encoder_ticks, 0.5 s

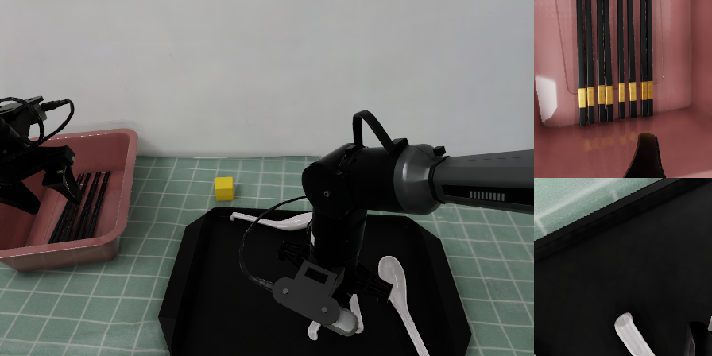R joints 38 119 -81 0 60 -110, 294 -51 51, -3 -3 -100, 51 86 -4, 12. L joints 14 110 -92 -14 67 12, 416 342 136, 17 -20 -97, 9 -97 22, 60. Camera 8 30 529, 75 0 -66, -1 -100 -1
2483,3407,1128,2053,2733,793,12,2212,3302,1004,1884,2806,2179,60

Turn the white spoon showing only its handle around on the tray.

2545,3389,1229,1939,2581,710,0,2212,3302,1004,1884,2806,2179,60
